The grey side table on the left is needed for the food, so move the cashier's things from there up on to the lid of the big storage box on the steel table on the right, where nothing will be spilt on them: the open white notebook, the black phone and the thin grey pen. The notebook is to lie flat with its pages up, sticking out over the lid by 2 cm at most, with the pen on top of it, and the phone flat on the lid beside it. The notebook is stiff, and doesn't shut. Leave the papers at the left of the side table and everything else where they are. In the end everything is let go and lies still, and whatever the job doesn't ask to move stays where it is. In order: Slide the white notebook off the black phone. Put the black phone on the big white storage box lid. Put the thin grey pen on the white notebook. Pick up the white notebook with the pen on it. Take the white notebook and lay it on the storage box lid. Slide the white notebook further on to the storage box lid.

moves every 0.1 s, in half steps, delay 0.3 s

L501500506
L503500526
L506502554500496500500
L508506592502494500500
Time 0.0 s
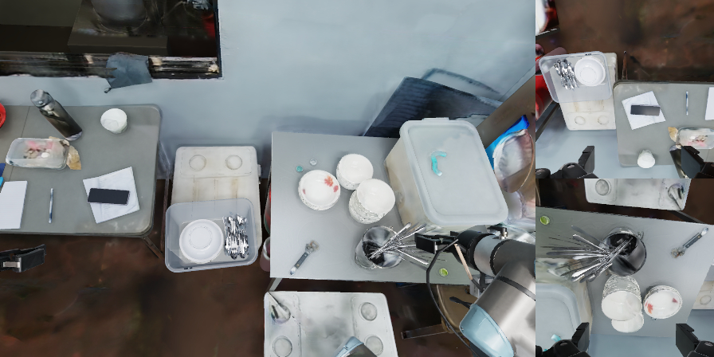C563 R618679307496588547400499493088 L389673294500587549400501498088

L509514632502492500500
L508526671502488500500
L506544706502486500500
L502566737502484500500
L494592761504482499500
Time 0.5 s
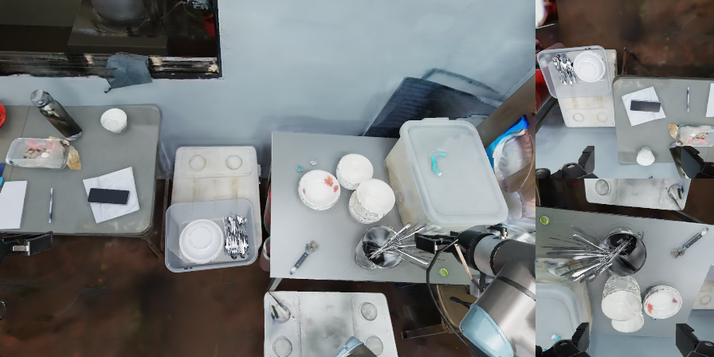C563 R618679307496588547400499493088 L390674304499587549400501496088

L492580707504486499500
L484606716504486499500
L473634726504484499500
L477614681502488500500
L467648699502486500500
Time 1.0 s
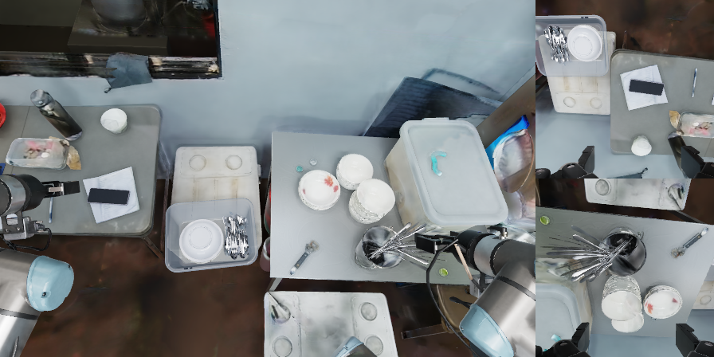C563 R618679307496588547400499493088 L390684337496586550401502489088

L455682705502484502500
L462652663502486502500
L450690674502484502500
L439722671504484499500
L449682633502488500500
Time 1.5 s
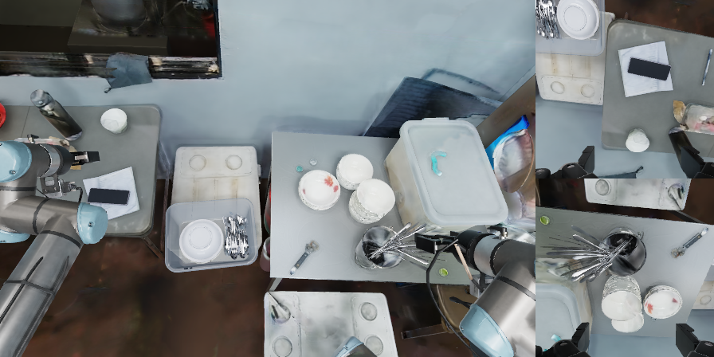C563 R618679307496588547400499493088 L386704367492586551402502481088

L438714633504486499500
L430738622504486499500
L444694593502488500500
L434716587502488500500
L432728573502486500500
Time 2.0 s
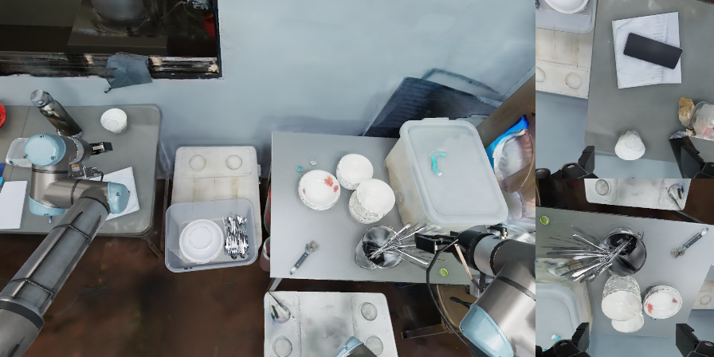C563 R618679307496588547400499493088 L379733390488585551403502474088

L426742564502486502500
L441692545502490502500
L445684532502490502500
L451666521502492500500
L456648514502492500500
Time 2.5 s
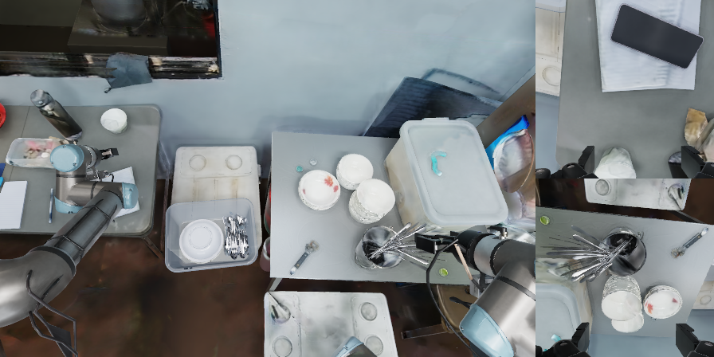C563 R618679307496588547400499493088 L369766403485585551405502468088

L465618510502494500500
L477580506
L484548503
L492524501
L496512501
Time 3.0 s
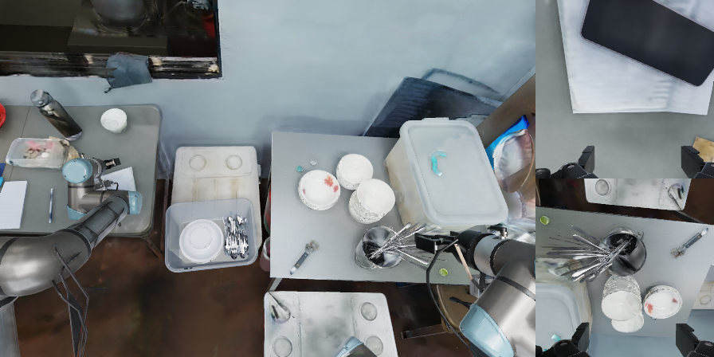C563 R618679307496588547400499493088 L362790407482584551407502464088

L498506500
hold
hold
hold
hold
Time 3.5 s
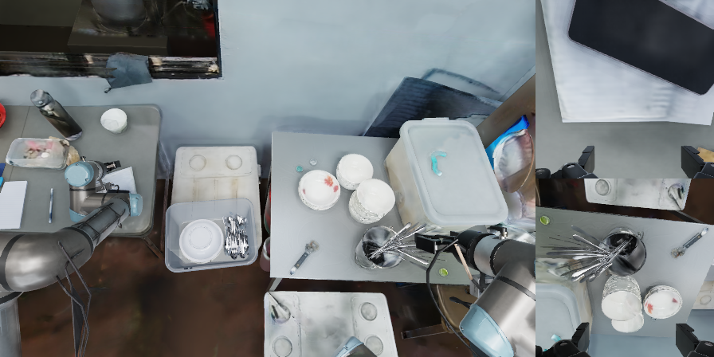C563 R618679307496588547400499493088 L360794407482584551407502463088

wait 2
L497508509500500500492
L495516515500500500492
L492526522500500500492
L490532526
L489536528
L489538528
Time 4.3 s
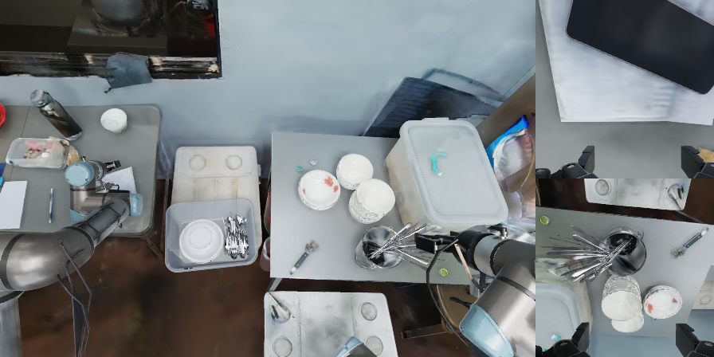C563 R618679307496588547400499493088 L360795408482584552407503463085

L489538528
L492540522
L495544515
L498546511
L499544506
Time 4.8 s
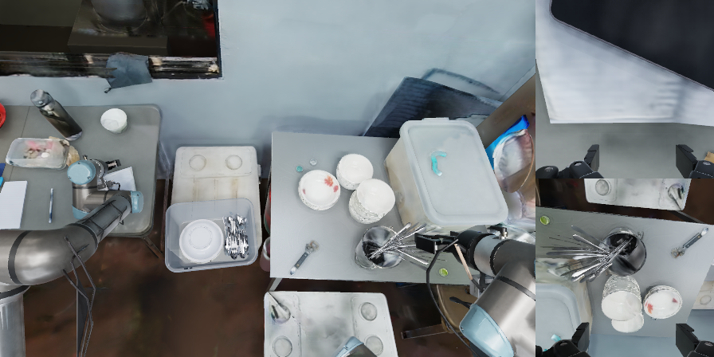C563 R618679307496588547400499493088 L358800412482584552407503463079

L500534502
L502522500
L508514488
L514508477500502500500
L521508468
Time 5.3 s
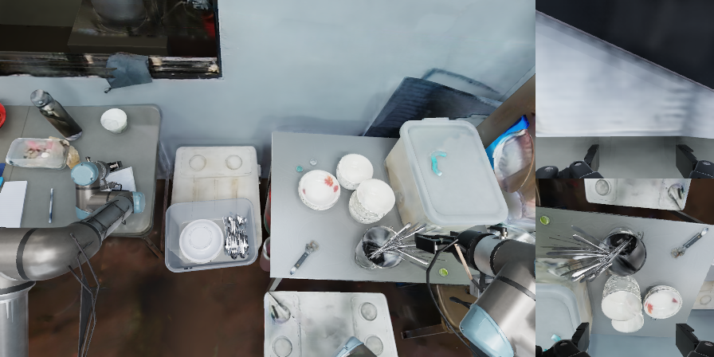C563 R618679307496588547400499493088 L358806413482584552407502463079

L526504461498504500500
L527500459
L527500457500506500500
L529500456
L526500461
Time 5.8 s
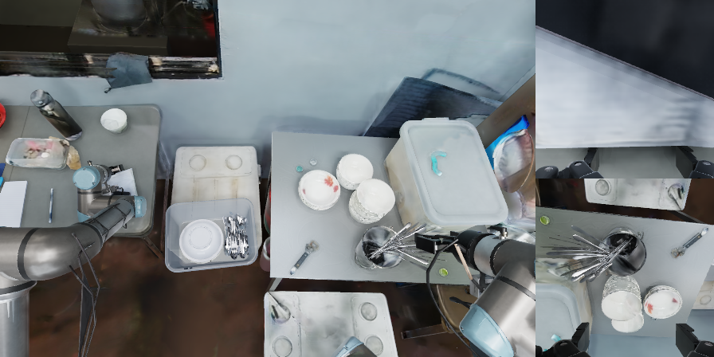C563 R618679307496588547400499493088 L359808410482584551407502463080

L526500461500506500500
L526500461
L527500459
L527500459500506500500
L527502457
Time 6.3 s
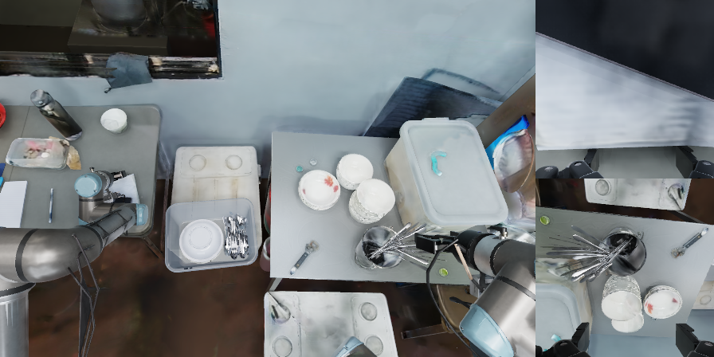C563 R618679307496588547400499493088 L363809404483584552406502465080

L527500457
L529500456500506500500
L526500461
L526500461
L526500461500506500500
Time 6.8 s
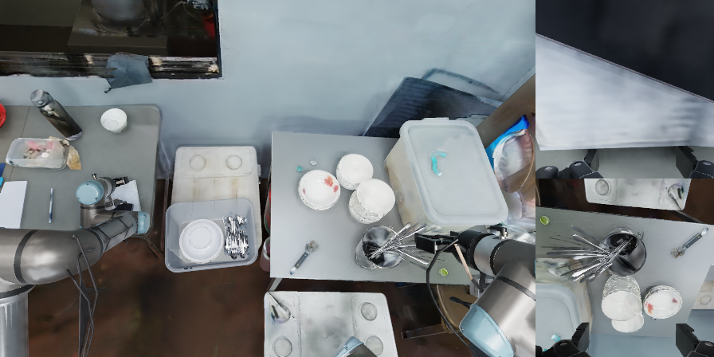C563 R618679307496588547400499493088 L366810398484584552405502467080

L527500459
L527500459
L527500457500506502500
L527500457
L527500457
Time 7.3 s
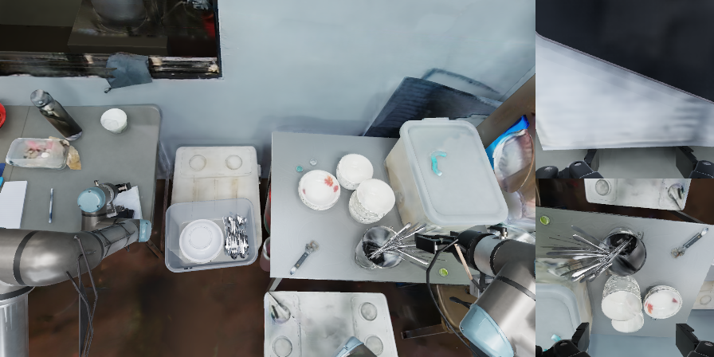C563 R618679307496588547400499493088 L370810392485584553405502470080

L526500461500506500500
L519500472
L513498481
L507484493
L504470497
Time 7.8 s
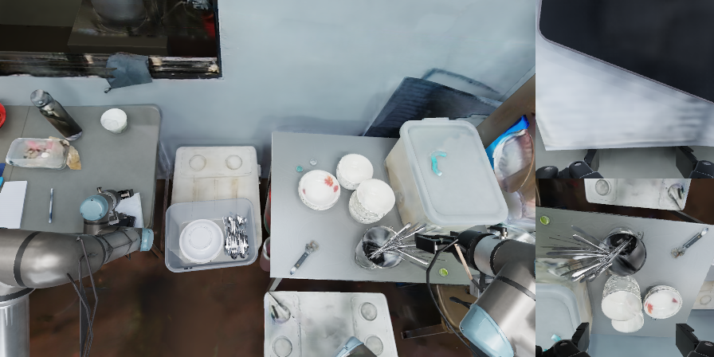C563 R618679307496588547400499493088 L373811386486584553404502472080

L484442501500502500493
L465418500500502500493
L430406492500502500487
L400400485500504500487
L403416483500504500485
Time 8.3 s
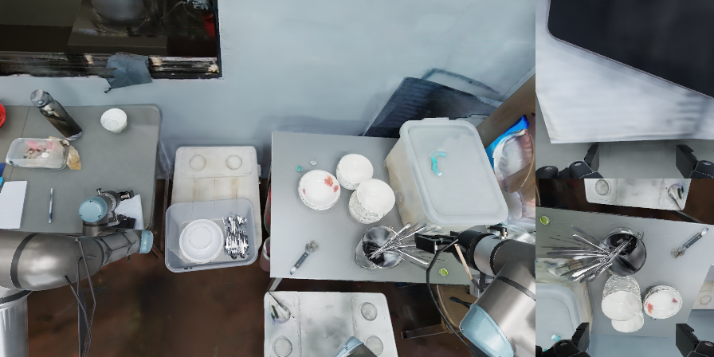C563 R618679307496588547400499493088 L374808384487584553404502473080

L414434483500504500488
L432452486500502502492
L445462488500502502494
L451468488
L455470490
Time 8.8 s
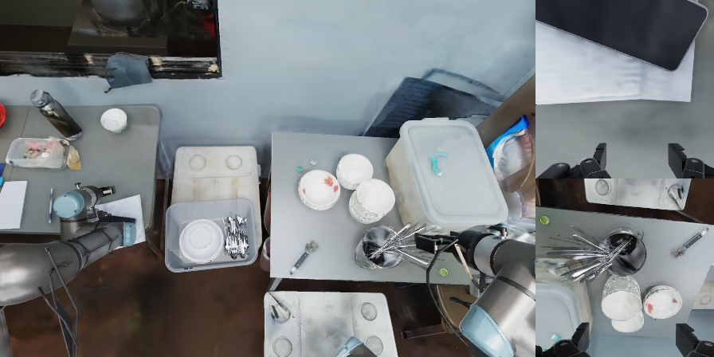C563 R618679307496588547400499493088 L362796383487584553403502474065

L455472490
L462474491500502500500
L462474493500502500494
L462474493500502500494
L462472493500502500494
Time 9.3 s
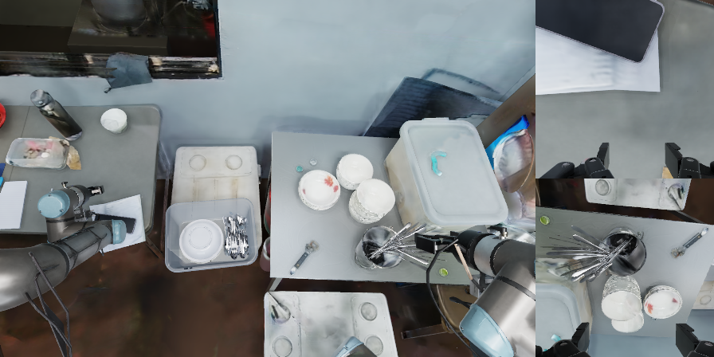C563 R618679307496588547400499493088 L354791381487584553403501475061

L460472493
L460472491
L458470491500504500500
L458470491
L462474493
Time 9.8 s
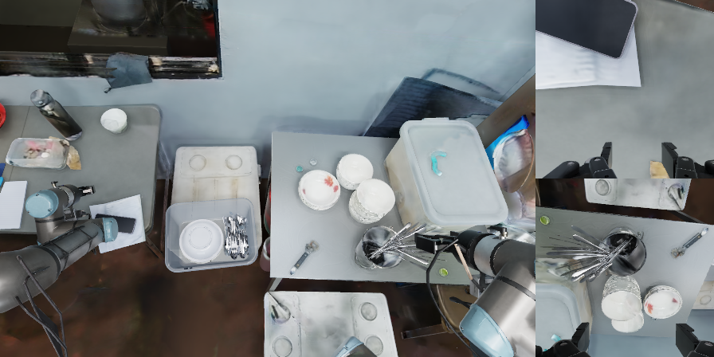C563 R618679307496588547400499493088 L348788380488584553403501476054

L464474494
L466476494
L468476493
L469476495
L471478495
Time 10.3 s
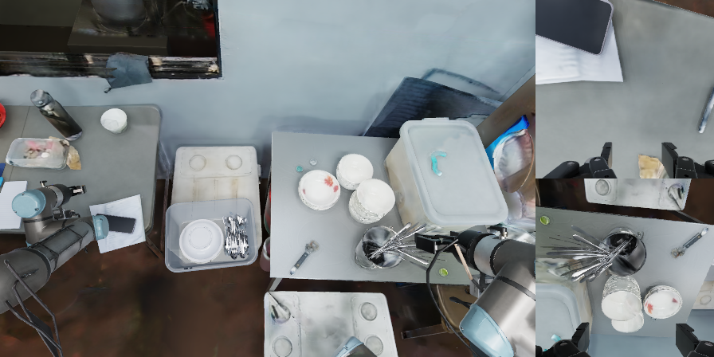C563 R618679307496588547400499493088 L342785378488584553403501477054

L473480497
L475480496
L479482496
L481482497
L483484497
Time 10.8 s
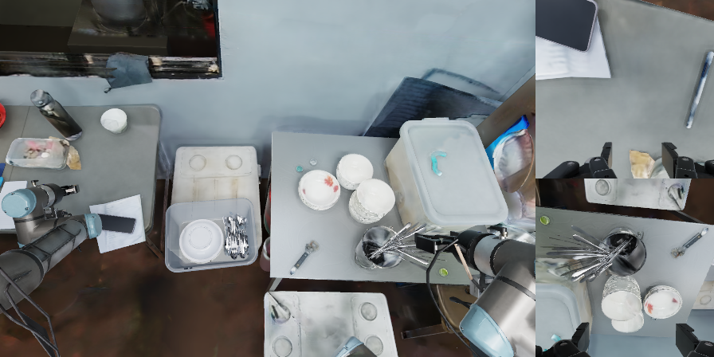C563 R618679307496588547400499493088 L338782378488584553403501477054

L485486497500502500500
L486486499
L487488498
L489488498
L490488500
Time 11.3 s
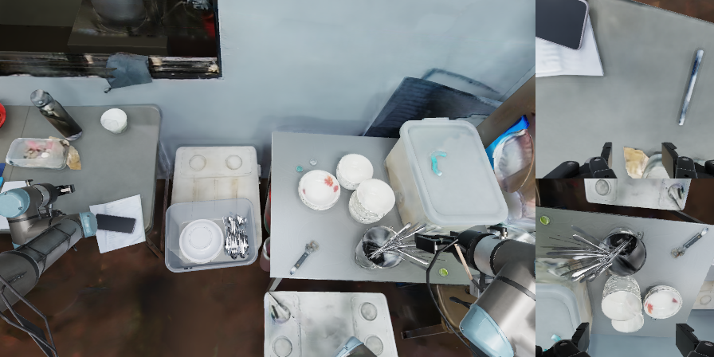C563 R618679307496588547400499493088 L335781377488584553403501477054

L492488499
L492488499
L494490499
L494490499
L494490499
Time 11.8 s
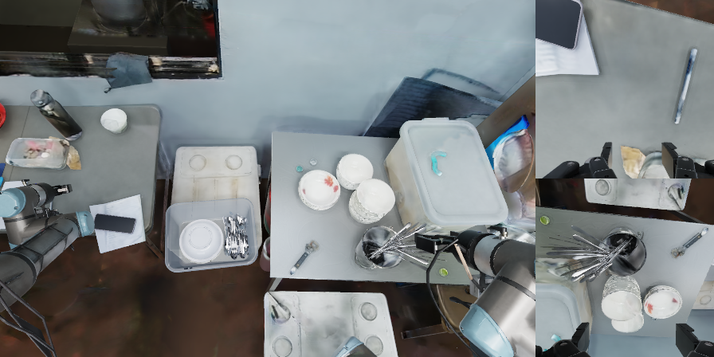C563 R618679307496588547400499493088 L333780377489584553403501478054

L494490499
L494490499
L494490499
L492490499
L492490499
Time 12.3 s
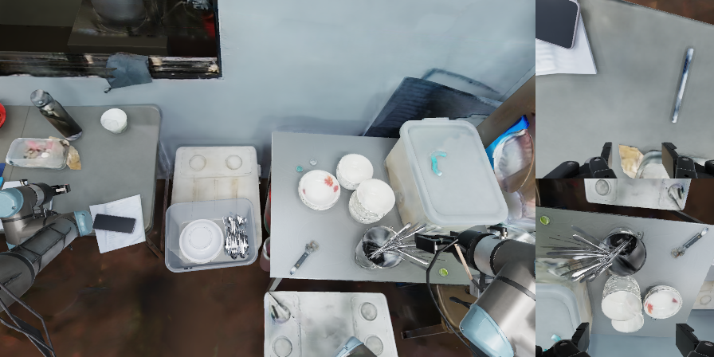C563 R618679307496588547400499493088 L332779376489584553402501478054

L492490499
L494490499
L496492501
L498492500
L500494500
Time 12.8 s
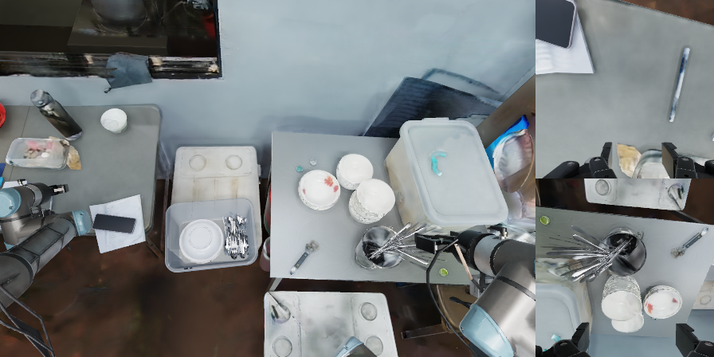C563 R618679307496588547400499493088 L331779376489584553402501478054

L500494500
L500494500
L500496500
hold
hold
hold
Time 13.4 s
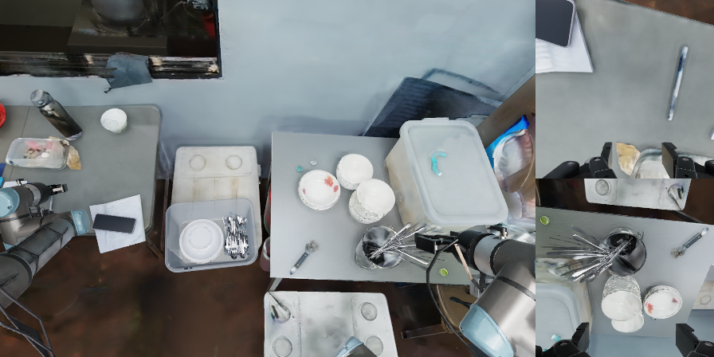C563 R618679307496588547400499493088 L330778376489584553402501478054

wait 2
R501498504
R501492516500496500500
R500484535502492500500
R497472562504488499500
R494464590506482499500
R487456622506476499500
R477454654508472499500
R462456686510466498500
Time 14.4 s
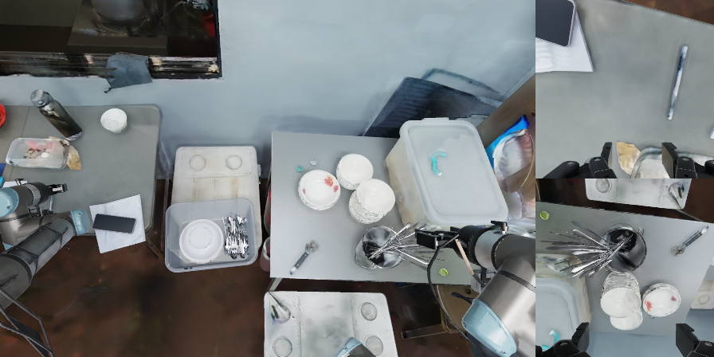C563 R618678311494588548400499491088 L330777376489584553402501478054

R441462718510462498500
R416474745512458498500
R425484696510466498500
R400498713510464500500
R366516729510460500500
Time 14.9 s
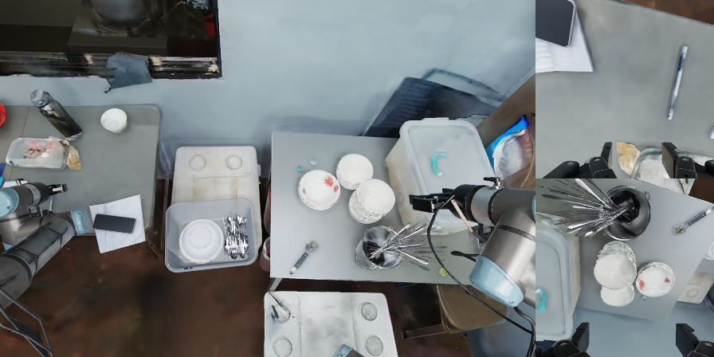C563 R614671334488586550403500476088 L330777376489584553402501478054

R385518685508468501500
R342538709511462502500
R297562725511458502500
R327554681509466503500
R275580697511460504500
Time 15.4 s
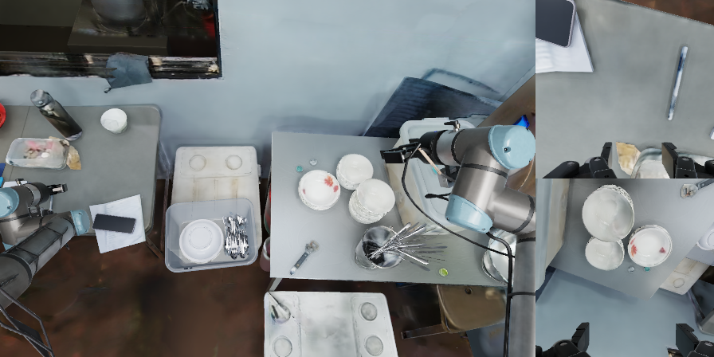C563 R599671367478583551410502457088 L330778376489584553402501478054

R326566641509470503500
R267596653509464504500
R317578612507472503500
R248612624509466504500
R301590590507474503500
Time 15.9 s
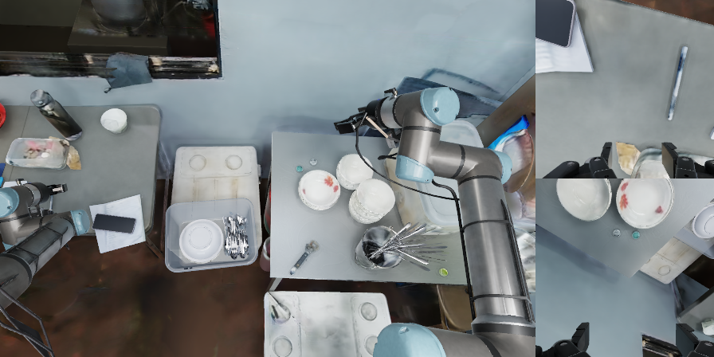C563 R571680395467580550419504441088 L330778376489584553402501478054

R231628595509466504500
R289602568507474503500
R217644563507466505500
R278614542505474503500
R208658528507466505500
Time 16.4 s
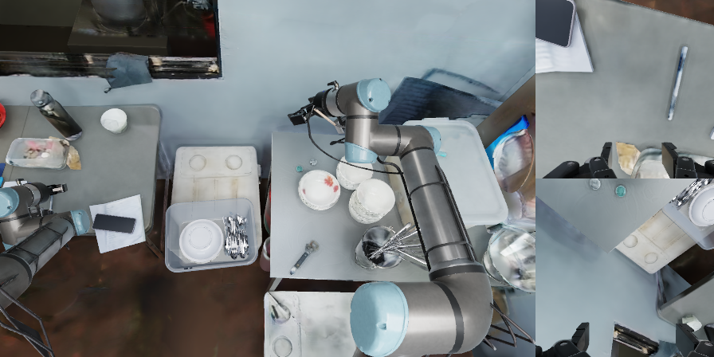C563 R539694412458578547430505429088 L330778376489584553402501478054

R273624514505474505500
R206668494507466507500
R272632488505474505500
R212674458505466507500
R280636460505474505500
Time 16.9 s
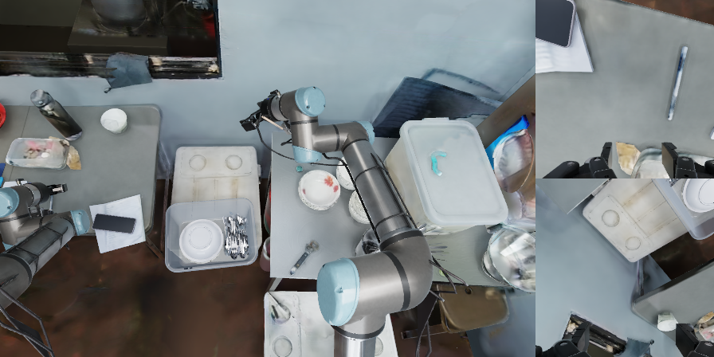C563 R505712419451576543440506420088 L330778376489584553402501478054

R225676427505468507500
R289638436505476505500
R244676399505470505500
R304636417503476504500
R267672377503472506500
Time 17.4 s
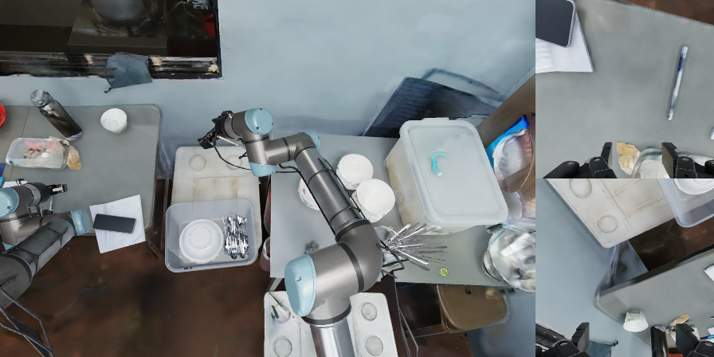C563 R463736414441573536454507411088 L330778376489584553402501478054

R324632401503478506500
R293664364503474506500
R344626392503480506500
R320654357503476506500
R366618388503482504500
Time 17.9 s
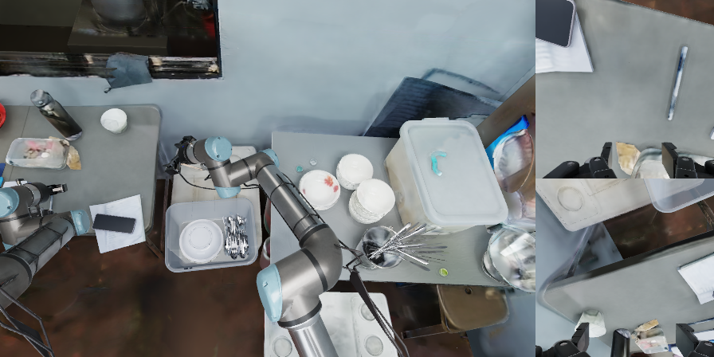C563 R431759400435570529466508406088 L330778376489584553402501478054

R348640356503478506500
R344650335503476506500
R376622364501480504500
R378626353501480504500
R394616361501482504500
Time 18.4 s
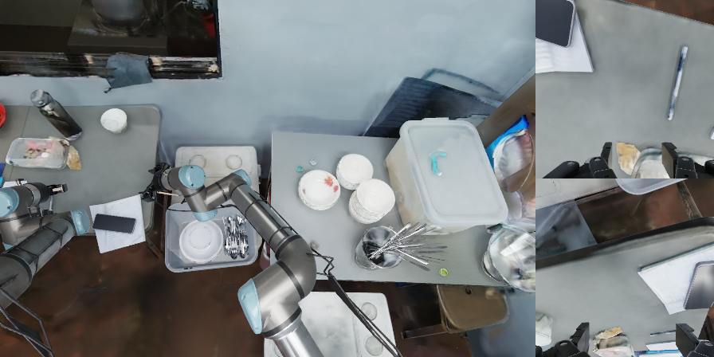C563 R406779382430568523477508403088 L330778376489584553402501478054

R408606370501484504500
R428586395501486504500
R452558427500490502500
R472536456
R486520476
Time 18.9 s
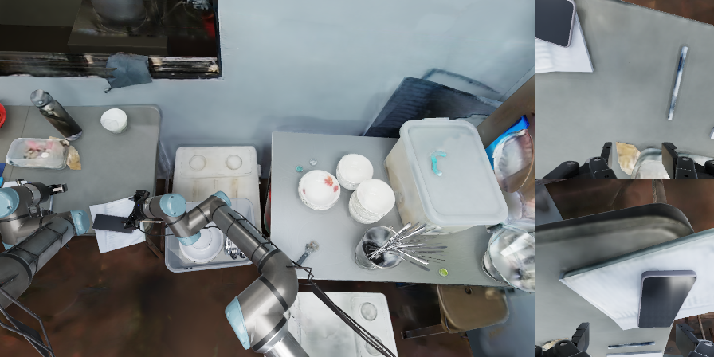C563 R389797360427566516487509401088 L330778376489584553402501478054

R494512487
R497506492
R497504496
R500504498
hold
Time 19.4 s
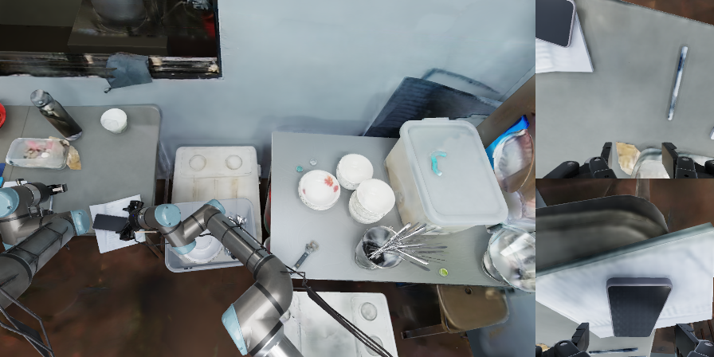C563 R384803354426566513490509401088 L330778376489584553402501478054

hold
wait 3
R498512500500502500494
R498524500500502500494
R496534499500502500494
R496542499
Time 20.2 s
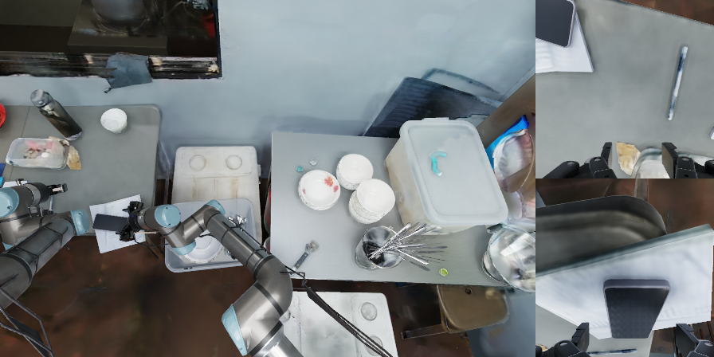C563 R384803353426566513490509401088 L330778376489584553402501478054

R496534499500502500460
R498524498500500500460
R498514498500500500460
R500508498500500500460
R500504498500500500460
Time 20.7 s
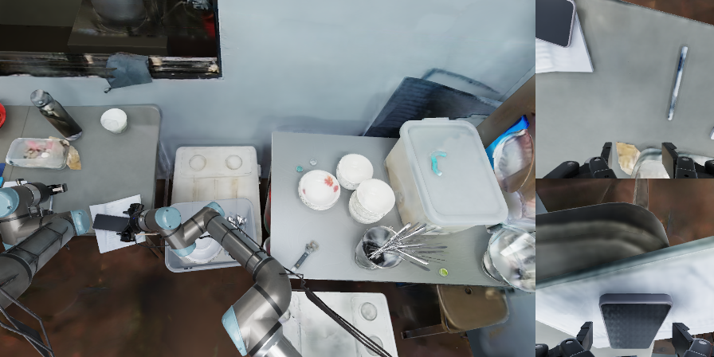C563 R383808353426566514489509401081 L330778376489584553402501478054

R500502498500500500460
R500502498500500500460
R500502498500500500460
hold
hold
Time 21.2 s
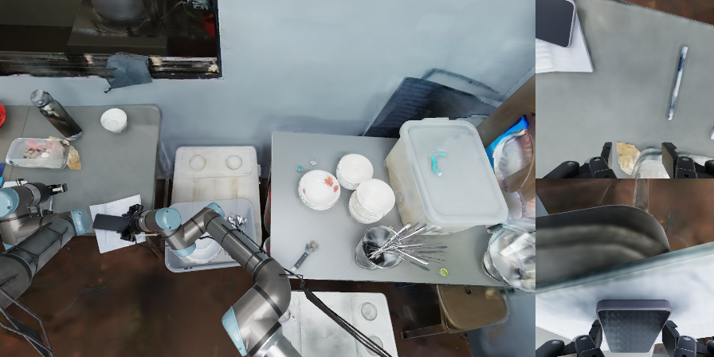C563 R383809353426566514489509401064 L330778376489584553402501478054

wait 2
R500490500
R502478500
R514452500500504500490
R527424503500510500490
R554392509500520502490
R582372514500528502490
R613368518498536502490
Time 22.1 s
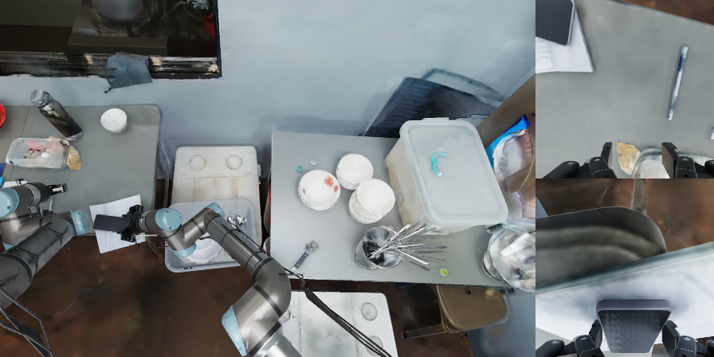C563 R384808352426566514489508401064 L330778376489584553402501478054

R596394515500530502490
R612396514501536504490
R623396517501540504490
R639388518499546504490
R613408516498536502490
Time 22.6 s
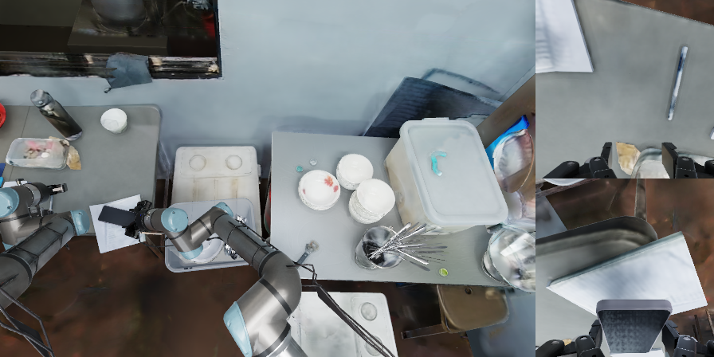C563 R395793354429566523476508403064 L330778376489584553402501478054

R621404517498538502490
R627400516500540502490
R641392517500546502490
R615410516501536504490
R621406517501540504490
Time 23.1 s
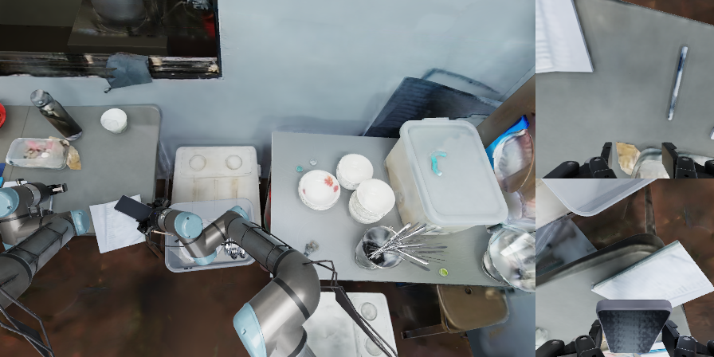C563 R413780355434566536457507410064 L330778376489584553402501478054

R627402518501540504490
R641392517499546504490
R615410516500536502490
R621406515498538502490
R627402516500540502490
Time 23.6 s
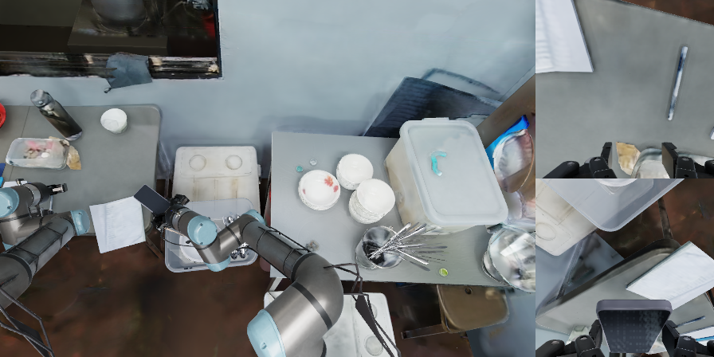C563 R431767357442565549439506421064 L330778376489584553402501478054

R641392517498546502490
R614412514500538502490
R622408515500540502490
R628404514500542502490
R643396515498546502490
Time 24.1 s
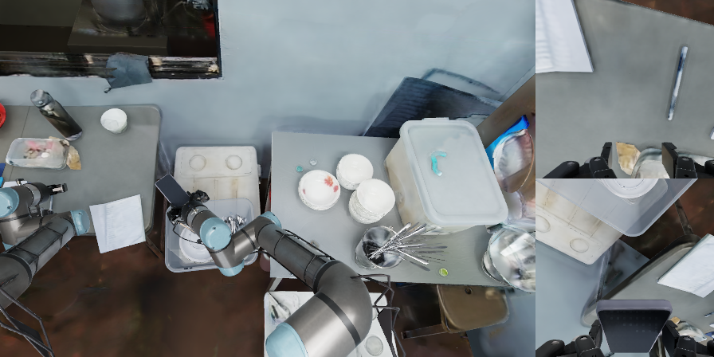C563 R450754359453565559424505435064 L330778376489584553402501478054

R616414514498536502490
R622410513498538502490
R628406514498540502490
R643396515500544502490
R616414512500536502490
